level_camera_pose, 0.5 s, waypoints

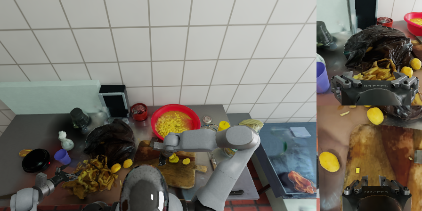R -5 1060 448, -24 97 3, 10 -1 100, 28. L -520 989 397, 28 59 76, 94 -2 -33, 102. Camera 1173, -1 74 68, 100 1 0
R499765362476597503510499600028 L370747349528559576594498467102

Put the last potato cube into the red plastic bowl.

R494775350474597504512499599028
